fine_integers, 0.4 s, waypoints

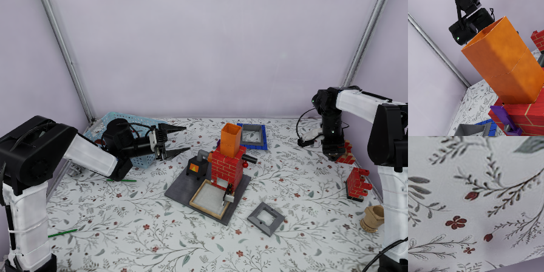R 457 -439 77, 5 -35 -94, 96 -23 14, 74. L 366 88 209, 19 -98 7, -76 -20 -62, 61. Camera -184 17 678, 77 1 -64, 1 -100 -1
45705,-43871,7693,22266,17254,-2530,7375,36590,8849,20853,9619,-15800,18690,6129

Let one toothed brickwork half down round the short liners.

50653,-38096,17479,21934,14715,4540,6114,36582,8848,20867,9621,-15796,18689,6226
